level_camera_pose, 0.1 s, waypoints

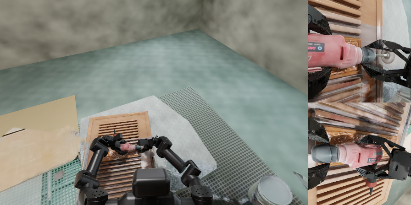R -147 1257 632, -67 73 16, -10 -30 95, 48. L -239 1278 628, 62 78 9, 15 0 -99, 75. Camera 1414, 0 73 68, 100 0 0
R463814408433573516490470595048 L440819407562578509515500401075

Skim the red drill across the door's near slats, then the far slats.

R463814408433573516490469595094 L440819407562578509515500401033
